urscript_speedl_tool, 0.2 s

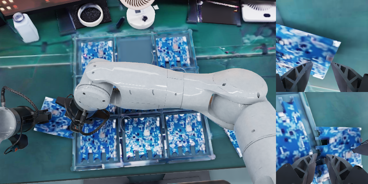R -192 759 198, -40 91 -10, -89 -36 27, 20. L -302 761 209, 17 92 37, -98 18 -1, 36. Camera 805, 0 94 35, 100 0 0

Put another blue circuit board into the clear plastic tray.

speedl(in_tool([-0.079, -0.184, -0.096, -0.13, -0.27, 0.60]), a=5) # right
rq_move(194) # right
speedl(in_tool([-0.068, -0.223, 0.082, 0.26, 0.16, 0.61]), a=5) # left
rq_move(146) # left
